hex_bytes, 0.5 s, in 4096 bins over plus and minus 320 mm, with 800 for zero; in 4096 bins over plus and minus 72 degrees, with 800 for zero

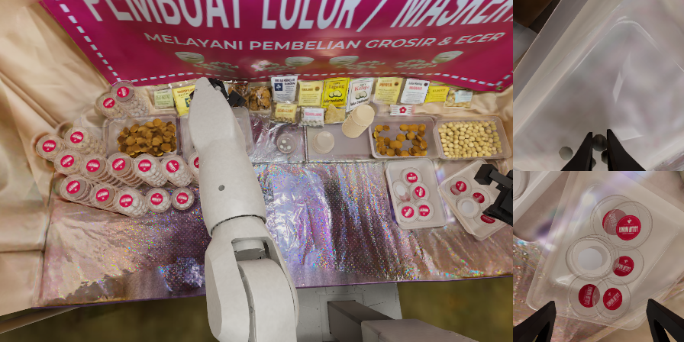R 629 678 124, 12 99 6, 58 -12 80, 74. L -87 760 332, 0 100 1, 77 1 -64, 12. Base. Camera 775, 3 96 28, 100 -3 0

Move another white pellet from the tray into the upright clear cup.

8008008008008008002BE8558456FC7ED80A804E34800800800
